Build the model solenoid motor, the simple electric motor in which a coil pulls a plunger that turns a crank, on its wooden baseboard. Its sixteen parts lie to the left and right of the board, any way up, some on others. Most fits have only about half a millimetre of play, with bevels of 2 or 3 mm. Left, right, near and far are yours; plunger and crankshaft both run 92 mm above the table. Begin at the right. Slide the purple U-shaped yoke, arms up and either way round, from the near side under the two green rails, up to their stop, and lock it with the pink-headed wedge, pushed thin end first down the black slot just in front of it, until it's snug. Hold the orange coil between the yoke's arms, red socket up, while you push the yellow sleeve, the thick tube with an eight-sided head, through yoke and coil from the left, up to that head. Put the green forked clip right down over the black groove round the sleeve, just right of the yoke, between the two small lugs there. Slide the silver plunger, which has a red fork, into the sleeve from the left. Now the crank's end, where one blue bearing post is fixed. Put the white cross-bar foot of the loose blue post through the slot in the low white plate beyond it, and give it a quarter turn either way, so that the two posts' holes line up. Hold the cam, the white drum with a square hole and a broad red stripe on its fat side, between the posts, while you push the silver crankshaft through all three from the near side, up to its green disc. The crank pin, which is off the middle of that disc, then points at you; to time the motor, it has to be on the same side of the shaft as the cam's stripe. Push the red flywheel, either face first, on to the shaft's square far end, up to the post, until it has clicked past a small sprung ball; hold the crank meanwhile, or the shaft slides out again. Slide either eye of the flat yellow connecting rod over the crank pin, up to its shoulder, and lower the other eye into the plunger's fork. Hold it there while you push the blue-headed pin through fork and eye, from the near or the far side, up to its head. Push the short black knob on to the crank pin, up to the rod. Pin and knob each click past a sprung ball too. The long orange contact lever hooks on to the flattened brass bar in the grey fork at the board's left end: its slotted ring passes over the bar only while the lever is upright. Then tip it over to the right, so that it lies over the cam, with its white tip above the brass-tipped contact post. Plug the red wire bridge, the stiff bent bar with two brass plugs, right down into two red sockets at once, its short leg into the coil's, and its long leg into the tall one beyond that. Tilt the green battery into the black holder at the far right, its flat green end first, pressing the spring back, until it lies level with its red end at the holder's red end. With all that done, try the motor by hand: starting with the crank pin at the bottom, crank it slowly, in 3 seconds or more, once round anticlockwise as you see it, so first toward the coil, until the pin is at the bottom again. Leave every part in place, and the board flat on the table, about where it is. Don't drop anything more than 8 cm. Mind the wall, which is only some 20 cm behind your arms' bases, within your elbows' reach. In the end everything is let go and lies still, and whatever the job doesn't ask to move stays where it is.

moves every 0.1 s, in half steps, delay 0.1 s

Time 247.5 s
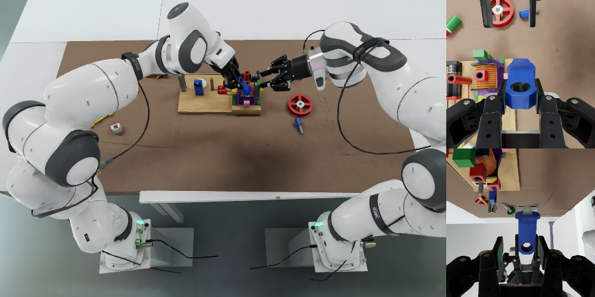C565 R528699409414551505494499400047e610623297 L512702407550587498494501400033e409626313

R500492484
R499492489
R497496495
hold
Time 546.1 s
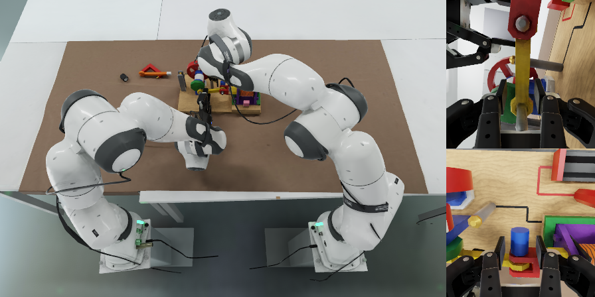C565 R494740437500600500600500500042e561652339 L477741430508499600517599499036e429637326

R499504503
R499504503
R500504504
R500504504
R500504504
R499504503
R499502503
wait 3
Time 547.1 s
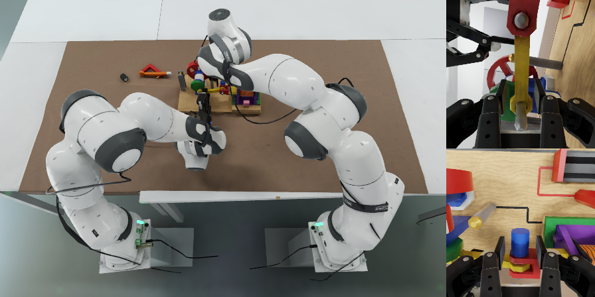C565 R494741437500600500600500500042e561652340 L477742430508499600517599499036e429637326

hold
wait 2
R500476500
R500454500
R510428494
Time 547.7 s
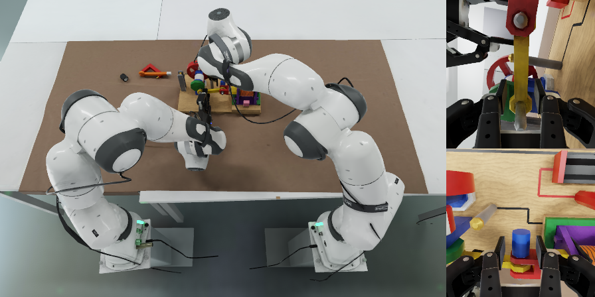C565 R494740437500600501600500500042e561652340 L477742430508499600517599499036e429637326

R523412487
R530416483
R549422473 L501500486
R566430463 L501500472
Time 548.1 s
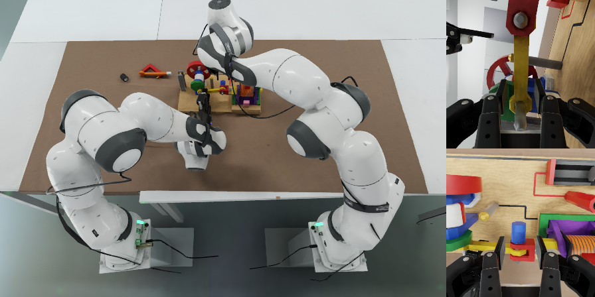C565 R495729438501600501600499500042e563650339 L477742430507499600517599499036e429637326

R580438455 L497500458
R570456454 L496498461
R577462446 L489494451496498497500
R582466443 L483490445494494494500
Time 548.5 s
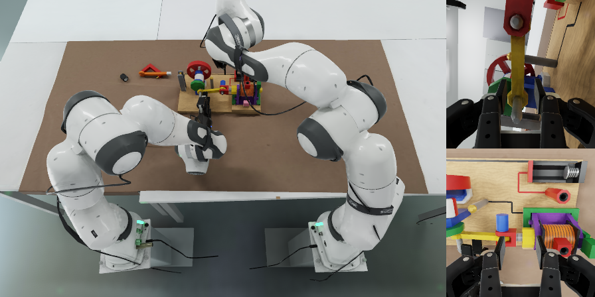C565 R503720436501600502600499498042e568644335 L477743426507499600517599500036e430637324

R591466438497498502500 L478490432492492490500
R576474444 L482486439493496492500
R578476443497502504500 L473478447493492488500
R582480441497506504500 L460474453491488484500
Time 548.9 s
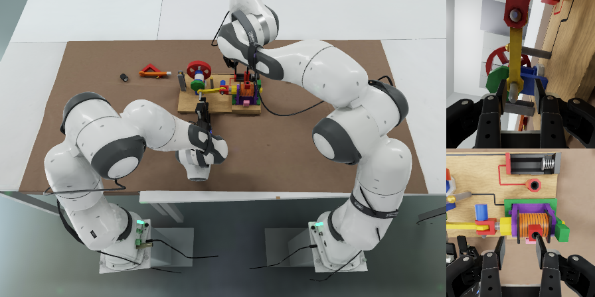C565 R514715432502600501600498496042e575637330 L475744419503502600521598498036e429636322

R590480440500508504500 L452470458489482481500
R573486446500508504500 L462470464491486484500
R574488443500516504500 L463470466489488484500
R578488438500522504500 L461474467487486480500
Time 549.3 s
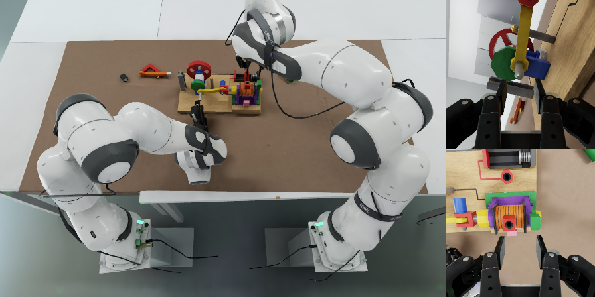C565 R525712428502600500600498493042e583632325 L469743415494505600529596497036e427633319

R586490436500526504500 L453476465485484477500
R569494443501522506500 L463476470488488482500
R573494441499522507500 L461474471488488482513
R576496439499524507500 L456474474487486480513
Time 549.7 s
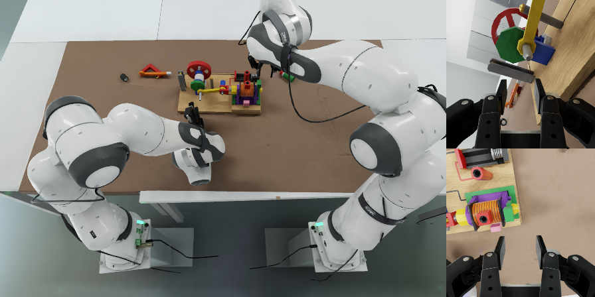C565 R535710424503600501598497482042e590628320 L463742413486510598537593496036e423631316

R587498438499526507500 L450476475485482477512
R570500445499520507500 L457476480488488482500
R574502443499520507500 L453474485488488482500
R578502443501522506500 L446476489487484480500
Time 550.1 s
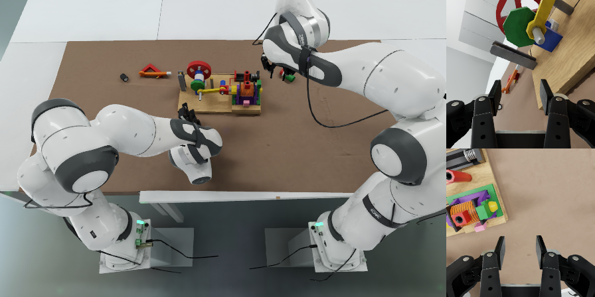C565 R547707419503600500595497470042e599625313 L458741410478518596546589495049e418628312

R588504440501526506500 L437478489485482477500
R568506446501520506500 L449478492489486481500
R572506444500520509500 L449476494488486479500
R575508442500522509500 L444476494487486477500
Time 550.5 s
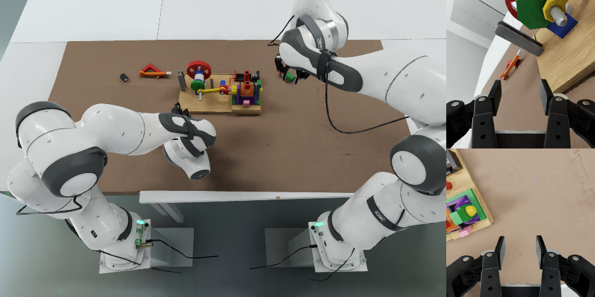C565 R558706415504600501591497459042e607624307 L450740410470525592554584495049e413626310

R585510439499526507500 L439478497486484476500
R567512444499520507500 L450476496489488481500
R570512440499520507500 L448476497489486481500
R573512439499520507500 L446476498488486479500
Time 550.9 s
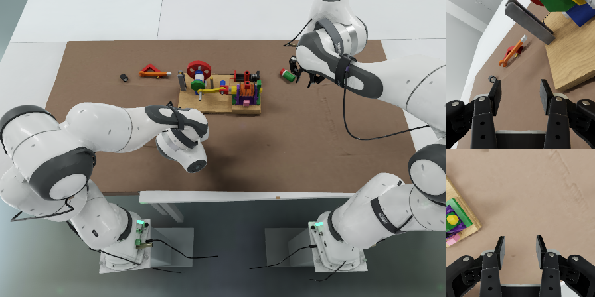C565 R568706411504600501586497450042e614623302 L444740411465532588562578496049e408625307

R583514435499524507500 L441476501486484478500
R565514441499518507500 L451476502488488482500
R568514437499520507500 L449474503488488482500
R571516435499520507500 L447474504488488482500
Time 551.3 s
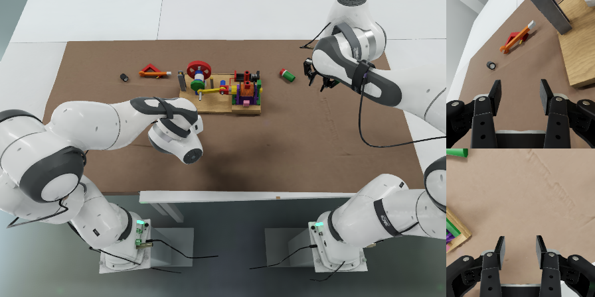C565 R581706407503600501580498440042e620624295 L436739412460540582571571500049e403624305

R579518433498524505500 L442474507487486480500
R562518438499518507500 L453474506489490484500
R563518437499518507500 L453474510489490484500
R565520436499520507500 L453474515488490482500
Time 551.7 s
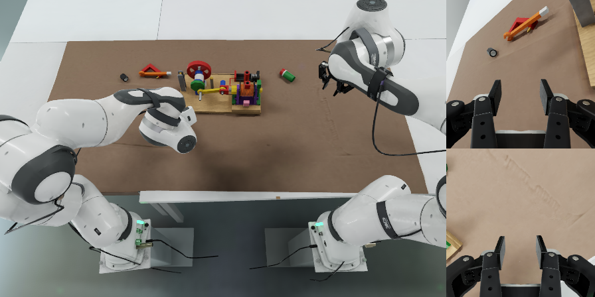C565 R592706402504600501572498431042e624625288 L428739413456548576577564504049e398624303

R575522433499524507500 L449474519487488480500
R558520440498518508500 L458472519489492484500
R560522439499518507500 L458468523490490483500
R562524438499520507500 L457468526489490481500
